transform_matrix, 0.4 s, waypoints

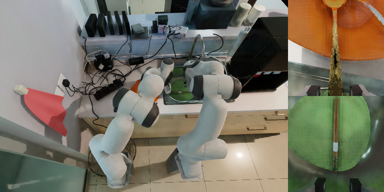R 559 -340 6, 5 42 -90, -100 5 -3, 27. L 520 -141 74, -1 2 -100, 99 15 0, 32. Camera -143 48 1095, 50 -2 -87, -9 -100 -2
right matrix: -0.030 -0.998 0.048 0.559 -0.905 0.048 0.423 -0.340 -0.425 -0.030 -0.905 0.006; gripper: 0.027
left matrix: -0.155 0.988 -0.006 0.520 0.988 0.155 0.016 -0.141 0.017 -0.003 -1.000 0.074; gripper: 0.032

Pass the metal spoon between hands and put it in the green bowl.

right matrix: -0.056 -0.998 0.013 0.536 -0.910 0.056 0.410 -0.347 -0.410 0.011 -0.912 0.030
left matrix: -0.155 0.988 0.003 0.522 0.988 0.155 -0.002 -0.139 -0.002 0.003 -1.000 0.072
